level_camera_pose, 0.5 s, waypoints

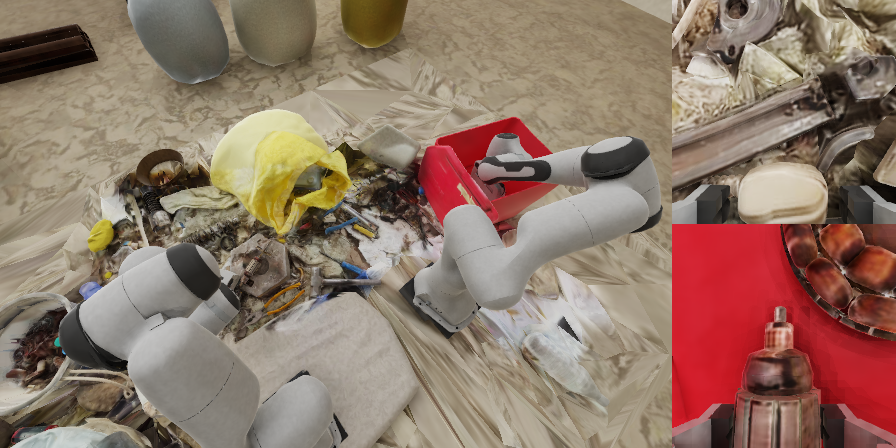R 637 1000 627, 6 94 -33, -10 33 94, 46. L -404 1029 183, -1 100 -1, 39 2 92, 61. Camera 1051, 0 90 44, 100 0 0
R659750407506594467490533594046 L399757296499600499539502592061

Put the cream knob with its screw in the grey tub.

R659750407506594467490533594000 L399757296499600498538502592041
